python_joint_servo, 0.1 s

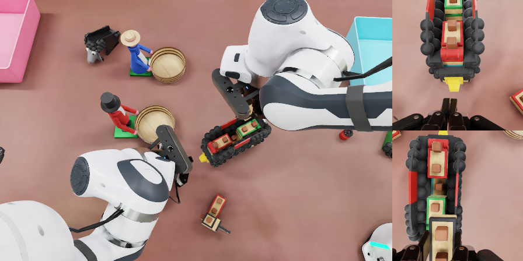R joints 8 7 43 -128 -5 132 -68, 337 -121 189, -1 -1 -100, 84 55 -1, 31. L joints -133 26 53 -137 -143 173 115, 214 47 100, 32 -50 -81, -87 -49 -3, 1. Camera -4 -1 896, 36 3 -93, 3 -100 -2
right.servo_j([0.134, 0.116, 0.748, -2.231, -0.085, 2.298, -1.191])
right.gripper.move(0.031)
left.servo_j([-2.315, 0.455, 0.931, -2.383, -2.501, 3.023, 2.014])
left.gripper.move(0.001)

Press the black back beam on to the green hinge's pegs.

right.servo_j([0.132, 0.060, 0.767, -2.307, -0.034, 2.347, -1.173])
right.gripper.move(0.000)
left.gripper.move(0.000)
